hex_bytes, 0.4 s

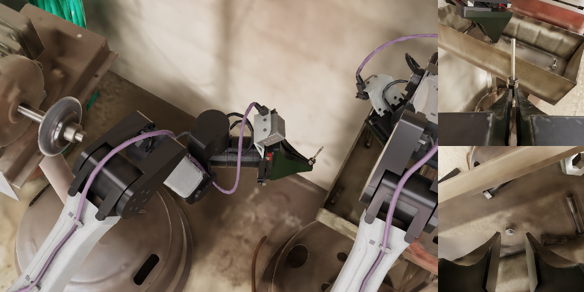R 345 967 472, -12 98 18, 78 -2 62, 30. L 160 923 427, 100 0 -4, -4 -11 -99, 3. Camera 1907, 0 89 45, 100 0 0

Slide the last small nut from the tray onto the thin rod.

7E57DE8438337E1809A7F800800800800800800FFF
